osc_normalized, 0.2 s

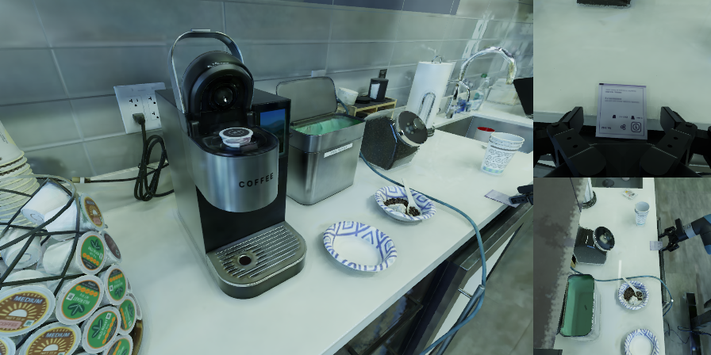R 471 -319 26, 76 7 -64, 9 -100 0, 85. Camera 332 640 435, 73 -47 -49, -54 -84 1

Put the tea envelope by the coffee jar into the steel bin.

[-0.013, 0.000, -0.002, 0.002, 0.002, -0.017, -1.00]
